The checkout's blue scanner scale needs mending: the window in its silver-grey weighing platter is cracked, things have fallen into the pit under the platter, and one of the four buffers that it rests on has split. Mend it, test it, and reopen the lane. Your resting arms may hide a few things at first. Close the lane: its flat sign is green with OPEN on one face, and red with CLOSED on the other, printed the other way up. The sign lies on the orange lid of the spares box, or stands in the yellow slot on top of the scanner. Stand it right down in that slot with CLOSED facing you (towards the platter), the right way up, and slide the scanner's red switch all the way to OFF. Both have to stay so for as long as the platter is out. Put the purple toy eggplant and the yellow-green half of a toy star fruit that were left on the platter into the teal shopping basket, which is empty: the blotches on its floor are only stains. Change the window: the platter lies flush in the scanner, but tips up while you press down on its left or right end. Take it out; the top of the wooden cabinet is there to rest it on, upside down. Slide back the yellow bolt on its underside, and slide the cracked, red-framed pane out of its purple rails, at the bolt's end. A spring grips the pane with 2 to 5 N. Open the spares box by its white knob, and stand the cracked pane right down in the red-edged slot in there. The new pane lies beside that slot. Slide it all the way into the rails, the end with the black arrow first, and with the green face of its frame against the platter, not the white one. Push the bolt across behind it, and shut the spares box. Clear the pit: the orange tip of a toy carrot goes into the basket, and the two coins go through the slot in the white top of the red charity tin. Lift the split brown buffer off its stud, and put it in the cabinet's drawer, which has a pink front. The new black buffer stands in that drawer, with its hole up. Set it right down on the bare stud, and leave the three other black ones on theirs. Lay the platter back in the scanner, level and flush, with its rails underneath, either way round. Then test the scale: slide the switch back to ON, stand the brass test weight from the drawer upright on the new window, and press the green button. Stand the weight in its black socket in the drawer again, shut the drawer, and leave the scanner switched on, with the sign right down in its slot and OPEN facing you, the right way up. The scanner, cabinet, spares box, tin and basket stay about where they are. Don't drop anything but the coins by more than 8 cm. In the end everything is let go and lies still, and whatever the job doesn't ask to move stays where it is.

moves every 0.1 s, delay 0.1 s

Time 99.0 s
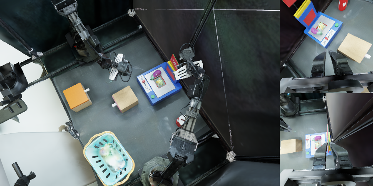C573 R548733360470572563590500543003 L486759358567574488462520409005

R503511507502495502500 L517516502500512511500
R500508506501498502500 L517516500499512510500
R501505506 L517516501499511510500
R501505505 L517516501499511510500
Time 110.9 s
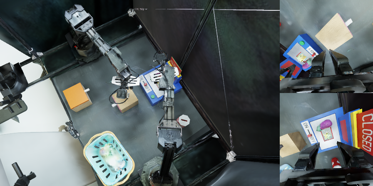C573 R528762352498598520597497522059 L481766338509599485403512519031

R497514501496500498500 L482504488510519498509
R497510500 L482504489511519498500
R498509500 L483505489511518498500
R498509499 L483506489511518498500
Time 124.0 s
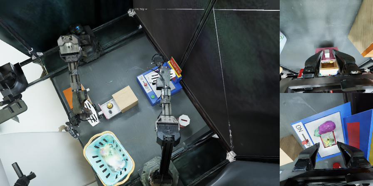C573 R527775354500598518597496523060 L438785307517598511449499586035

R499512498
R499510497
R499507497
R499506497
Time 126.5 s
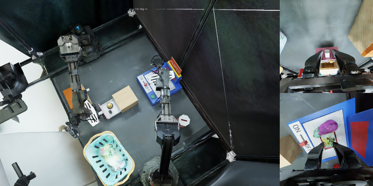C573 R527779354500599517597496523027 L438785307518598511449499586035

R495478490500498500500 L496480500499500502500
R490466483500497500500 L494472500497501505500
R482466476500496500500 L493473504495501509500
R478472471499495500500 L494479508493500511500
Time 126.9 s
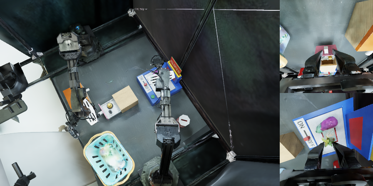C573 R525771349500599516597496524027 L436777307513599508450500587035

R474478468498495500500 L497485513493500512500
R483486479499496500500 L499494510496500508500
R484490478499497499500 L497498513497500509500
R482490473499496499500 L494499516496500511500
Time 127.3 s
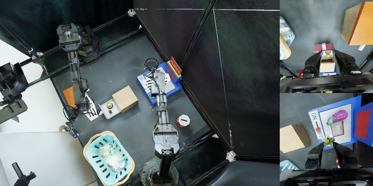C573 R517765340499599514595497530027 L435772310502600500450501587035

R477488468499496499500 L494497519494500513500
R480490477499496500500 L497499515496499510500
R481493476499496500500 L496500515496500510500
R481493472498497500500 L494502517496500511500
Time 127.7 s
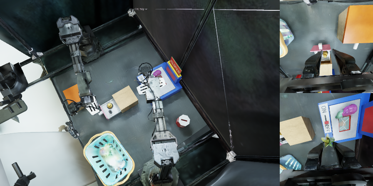C573 R510761332499599514594496534027 L433769314490599493450501587035

R477492467498496500500 L493500519495500513500
R481494476499496500500 L495502515496500510500
R482497475498496499500 L495503515496500510500
R481497472498497499500 L493504517495500512500
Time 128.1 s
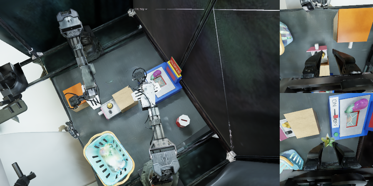C573 R503758323498599513592497539027 L431767319479597487451501587035

R477496466497496499500 L493503520495500514500
R481497475498496500500 L495504515497499510500
R482498475498497500500 L494505515497499510500
R482499471497497499500 L492505517496500512500
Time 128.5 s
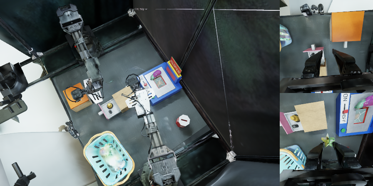C573 R497756313498599512591497542027 L430766324468593480452502588035

R476497466497496499500 L492505520495500514500
R481499475498496499500 L496505516497498511500
R482500475498496499500 L494506516496499512500
R482500472498497499500 L491506518496500513500
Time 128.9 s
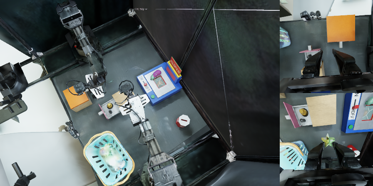C573 R489754304498599510589497546027 L428765329457587474452502588035

R477500466497496499500 L491507521495500515500
R482501475497496499500 L493506515497499511500
R483502475497496499500 L493508515497499512500
R482502472497496499500 L491509517496500513500
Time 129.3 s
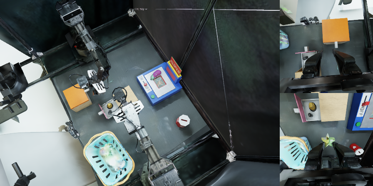C573 R482752295498600509587497550027 L427766334447579469453503588035

R476502465497495498500 L491510520495500515500
R482503474497496498500 L493508515497499512500
R482504475498496498500 L493510513497499512500
R482505472497497498500 L492512513496499513500
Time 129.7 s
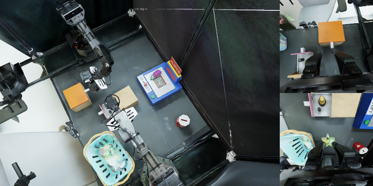C573 R475752285498600507584498554027 L425767339439570464453504588035

R476504466497495499500 L492514515496500515500
R482505475497496499500 L493514512498499513500
R484506475497497498500 L494512508499499511500
R482507472497497498500 L493512506500500509500
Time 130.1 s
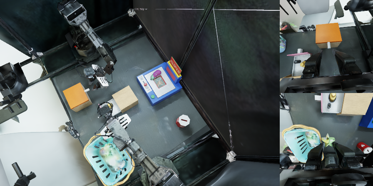C573 R468751277498600506582499558027 L425768342432562460453505588035

R477507466497495498500 L494513506500500509500
R483507475498496498500 L495511505501499508500
R483510475498496498500 L495509504501499506500
R481512473498496498500 L495509504502499505500
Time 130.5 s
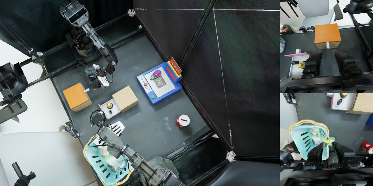C573 R461752267498600504579499561027 L424770343430558459453504588035

R477513467497495498500 L495508503502500505500
R483512476497496498500 L496507502502500504500
R485519478497496497500 L496508503502500504500
R484527477497497496500 L497506503501500503500
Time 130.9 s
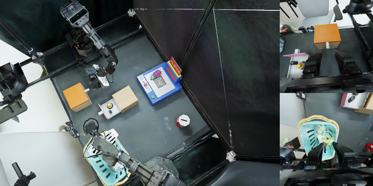C573 R454753258497600503576501565027 L424771344428557460453503588035

R480531471497495496500 L498504501
R483537474497495497500
R487543481498496497500
R492542487498497497500
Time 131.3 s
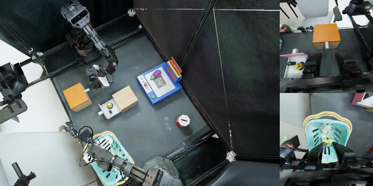C573 R447763249497600501572501569027 L423772344428556460452502588035

R496545492498498496500
R499545495498499496500
R501540497499500497500
R502535498
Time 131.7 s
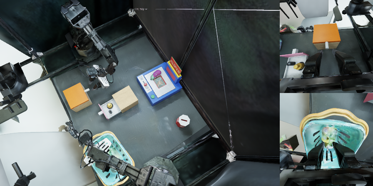C573 R446775248498600501571501570027 L423772344428556460453501588035

R503532498499500497500
R504529498498499497500
R504525498499499497500
R504522498499500497500
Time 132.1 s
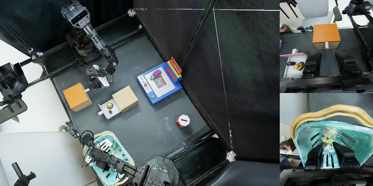C573 R445781248497600501571502570027 L423772344428556460453501588035

R504519498499500497500
R505519498498500496500
R505518498499500496500
R505519498499500496500
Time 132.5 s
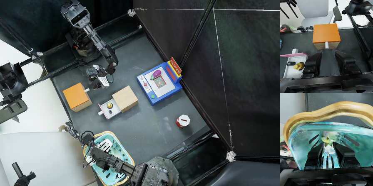C573 R445785248498600500571501570027 L423772344428556460453501588035

R505517498499500497500
R505514498499500497500
R505511498499500497500
R505510498499500497500
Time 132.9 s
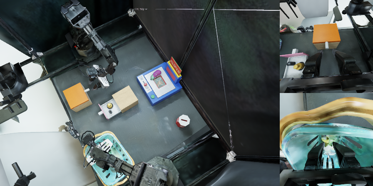C573 R445787248497600501571501570027 L423772344428556460453501588035

R505510498499500497500
R505510498499500497534
R504507498499500497534
R502504499499499498523
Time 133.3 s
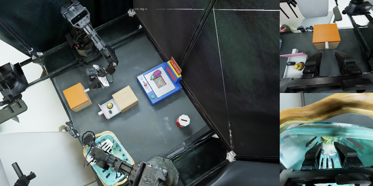C573 R446789247499600500571500570055 L423772344428556460453501588035

R501502499500499499506
hold
hold
R501502500
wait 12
R501495500 L497503498
R501488500 L492506495
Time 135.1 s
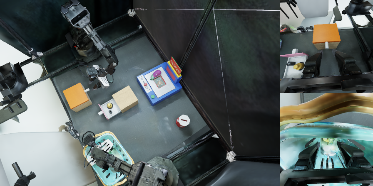C573 R446789247500600500571500570059 L423772344428556460452501588035

R500473501 L487509493
R498460501 L484511492
R494459502501500504500 L487510494
R495458505501498503500 L490508495
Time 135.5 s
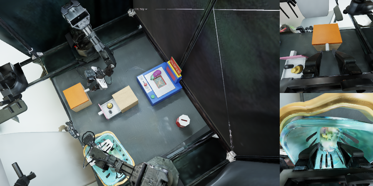C573 R448783247503600499571498570059 L420774342428556460452502588035

R498455507501496502500 L492506496
R498455508501496502500 L493505497
R502457516502494502500 L495503498
R508459524502491501500 L497502499
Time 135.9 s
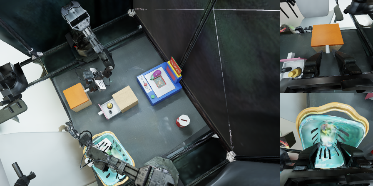C573 R449769248505600499566498575059 L418776341428556460452502588035

R511460528502490501500 L498501499
R514466532502490501500 L498501499
R516471535503490501500 L498501499
R518474538503490500500 L498501500
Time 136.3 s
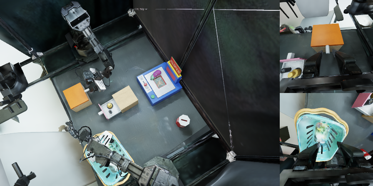C573 R454760257508600500554496584059 L417776341428556460452501588035

R512480528502494501500
R512482528502494502500 L499501501501500501495
R515484531502492501500 L500500500501500501495
R519483538503491501500 L499500500501500501494
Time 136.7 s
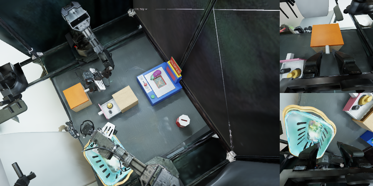C573 R460757266510600502544494589059 L417777341427556460452501588031

R514486529503494501500 L500499499500500500494
R514488529503494500500 L500499499500500500494
R516489532503491500500 L501499499500500500494
R520489539502491500500 L501499500500500500494
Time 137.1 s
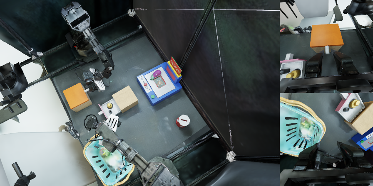C573 R467754275511599505534492594059 L417777341427556460453501588023

R515492530502494500500 L500499500500500500494
R515492530502494500500 L501500499500500500494
R516493533502491499500 L501500499500500500494
R520494538502491499500 L501500499500500500494
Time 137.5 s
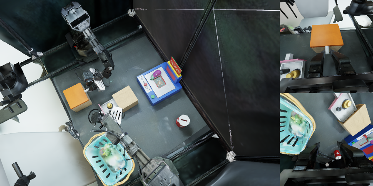C573 R472753284513599506525491596059 L417777341427556460453500588016

R516494530502495500500 L501500500500500500494
R516494529503494500500 L501500500500500500495
R517494533503491500500 L500500500500500500495
R521495540503490499500 L500500500500500499507
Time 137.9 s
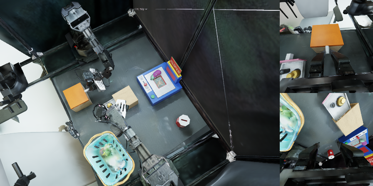C573 R480753295515599509512489599059 L417777341427556460453500588014

R516495531503494500500
R516495531503494500500
R517495533503492499500
R522496539503491499500
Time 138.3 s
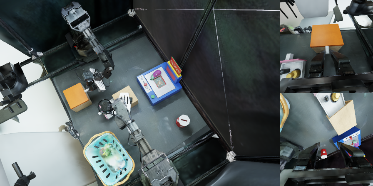C573 R486754305516598511501488599059 L417777341427556460453500588014

R517495530503494500500
R517495530503494500500
R518496533503492499500
R522497540503490499500
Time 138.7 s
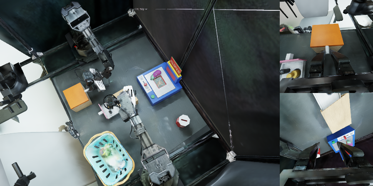C573 R491755313517598514492488599059 L417777341427556461453500588014

R518496530503494499500
R519496530503494499500
R519496533503491499500
R523497539503490499500
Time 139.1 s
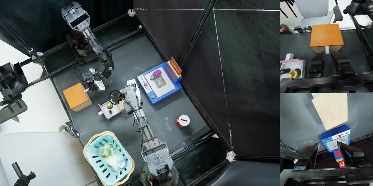C573 R498756323518597516480487597059 L417777341427556461453501588014

R519495530503494500500
R519495530504494499500
R519496533504492499500
R523498538504490499500
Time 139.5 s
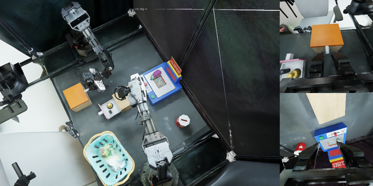C573 R505758334518596519468487594060 L417777341427556461453501588014

R519496529503494499500
R519495529504494499500
R519497533504492499500
R524498539504490499500
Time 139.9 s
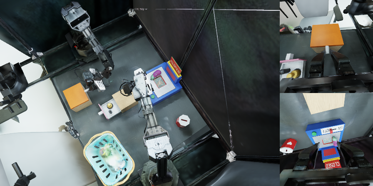C573 R511760344518596522457487589060 L417777341427556461453501588014

R521496529503494499500
R518496526504495499500
R515497524504494499500
R514497525504493500500
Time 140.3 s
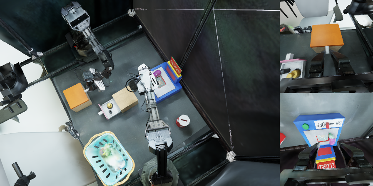C573 R517763353519595525449488585059 L417777341427556460453501588014

R516495522504495500500
R515493518503497500500
R511492515503498500500
R508492513503498500500
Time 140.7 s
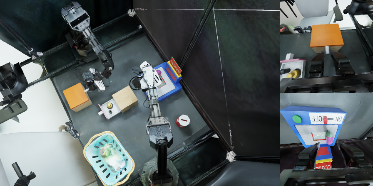C573 R521766358518595526444488582060 L417777341427556460453501588014

R508491511503498500500
R509491511504498500500
R509491511504498501500
R509491511504498501500
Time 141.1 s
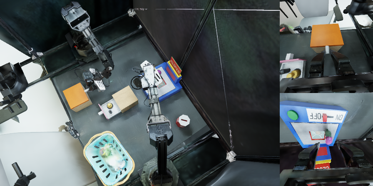C573 R522767361518594527441488580060 L417777341427556460453501588014

R508490509503499500500
R506488507503500500500
R504487505503501501500
R504487504503501501500
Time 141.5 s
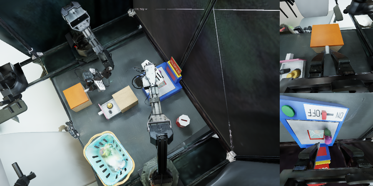C573 R523768362518594528440488579060 L417777341427556460453501588014

R504487504
R504488503
R503491502
R501493502
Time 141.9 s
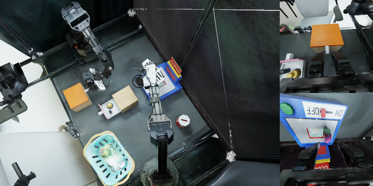C573 R524767363517594529441487579060 L417777341427556460452501588014

R500493501
R500494500
R500495500
R500497500
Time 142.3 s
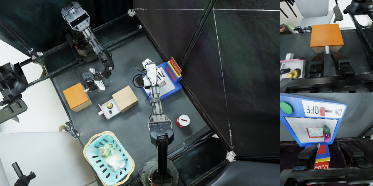C573 R524765363517594530441486579060 L417777341427556460452501588014

hold
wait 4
L500495500501500497500
L500490499503500494500
L499482499506500488500
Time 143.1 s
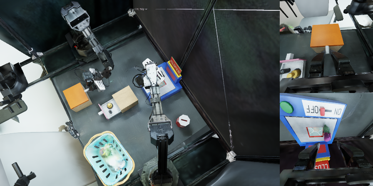C573 R524765363517594530441485579060 L417776341429558461452500588014

L498475498509501484500
L496471495509502481500
L495471495509503480500
L493471493509503479500
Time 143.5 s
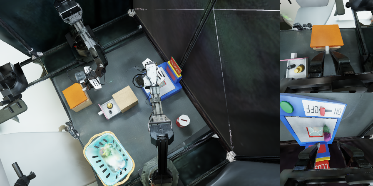C573 R524765363517594530441485579060 L416768341442575469451498587014

L490471492509503479500
L488471491508503479500
L487472489508503480500
L484473489508504480500
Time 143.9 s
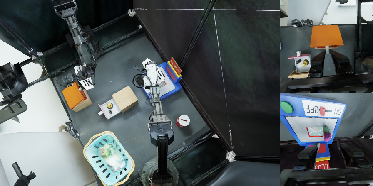C573 R524765363517594530441485579060 L413760339458588478450498587014

L482474487508504480500
L480475486508504481500
L479478486508503481500
L477480485507503483500
